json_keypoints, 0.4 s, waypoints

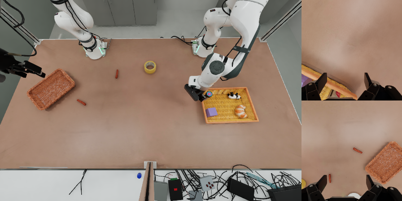R 532 -519 467, -8 3 -100, -3 -100 -2, 89. L 498 340 118, 1 2 -100, -85 -52 -2, 82. Camera 822 25 938, -33 -1 -94, 0 100 -1
{"right": {"points": [540.7, -522.1, 586.9, 533.4, -464.7, 468.6, 529.9, -573.2, 466.0]}, "left": {"points": [496.6, 337.4, 238.1, 454.3, 312.9, 117.2, 541.4, 366.5, 119.1]}}

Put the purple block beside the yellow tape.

{"right": {"points": [540.7, -522.1, 587.0, 533.4, -464.7, 468.6, 529.9, -573.2, 466.0]}, "left": {"points": [605.3, 478.3, 228.7, 554.4, 470.5, 108.9, 655.3, 486.4, 108.5]}}
